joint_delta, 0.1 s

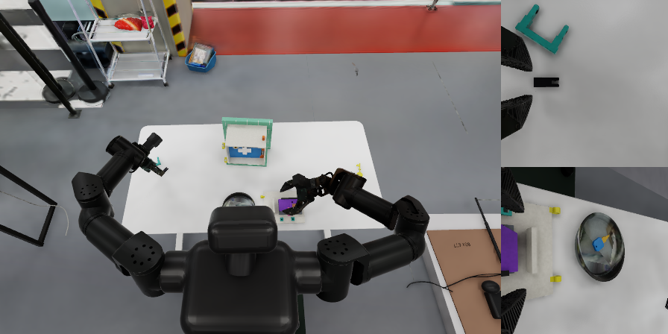R joints -58 -67 87 -103 -34 4 43, 366 -143 62, -2 71 -71, 100 4 0, 88. L joints -77 55 -92 -67 49 47 -36, 534 424 33, 21 -16 -97, -61 -79 0, 31. Camera -122 -30 1256, 49 1 -87, 1 -100 -1

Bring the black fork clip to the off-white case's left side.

R500500500500500500500499 L508484501523501490502501
